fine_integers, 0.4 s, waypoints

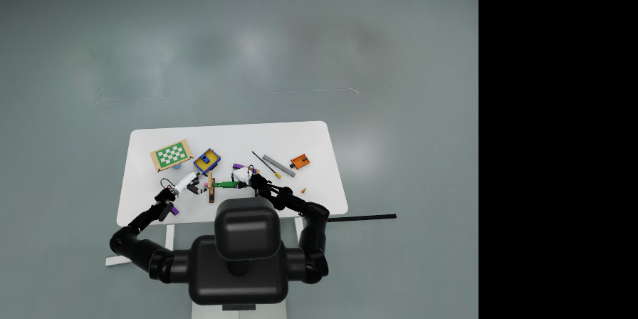R 425 22 60, -19 66 -72, 96 26 -1, 23, tips -45 122 184, -48 168 203, -49 123 148, -68 130 138, -88 137 128. L 421 163 87, 0 -96 -26, 100 0 0, 67, tips 35 98 189, 36 196 198, 43 125 148, 65 130 140, 85 134 133. Camera -90 -7 1309, 47 0 -88, -1 -100 0
42451,2178,6034,-15003,-19599,-5944,2342,-4455,12235,18374,-4763,16836,20258,-4920,12341,14850,-6826,13004,13769,-8751,13677,12780,42083,16288,8655,14052,13998,-10697,6694,3505,9800,18854,3614,19622,19776,4328,12496,14765,6459,13017,14046,8542,13420,13296

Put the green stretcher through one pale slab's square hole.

42315,2344,5916,-14971,-19575,-5938,0,-4454,12225,18379,-4762,16842,20259,-4920,12341,14850,-6826,13004,13769,-8750,13677,12780,42170,14015,7997,14024,14002,-10693,6667,3511,9848,18860,3627,19562,19794,4327,12496,14763,6459,13018,14046,8542,13421,13296
